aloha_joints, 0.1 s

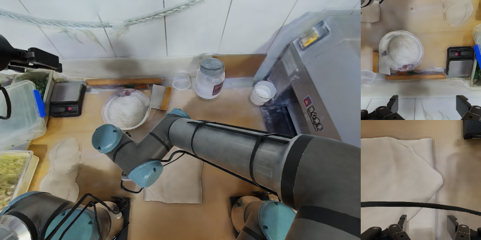R joints 139 -76 120 -125 -96 51, 217 125 47, -1 -17 -98, 3 98 -17, 64. L joints 72 -125 111 -104 -83 -15, 380 333 431, 47 -1 -88, 2 100 -1, 88. Camera 66 1 766, 43 -3 -90, -3 -100 1
[1.262, -2.186, 1.946, -1.809, -1.443, -0.262, 1.00, 2.422, -1.333, 2.087, -2.185, -1.678, 0.895, 0.73]

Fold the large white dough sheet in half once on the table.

[1.262, -2.186, 1.946, -1.809, -1.443, -0.262, 1.00, 2.422, -1.323, 2.083, -2.192, -1.678, 0.895, 0.62]
